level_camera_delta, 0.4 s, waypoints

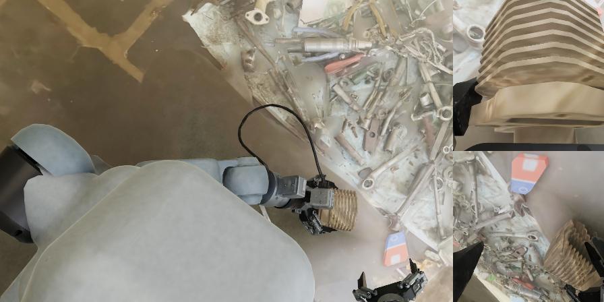R 341 1223 -47, 18 82 54, -88 38 -29, 101. L 259 1323 78, 75 64 -16, -12 -10 -99, 93. Camera 1373, 0 99 16, 100 0 0

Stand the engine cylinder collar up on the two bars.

R500500500500500500501 L498474500500500500478
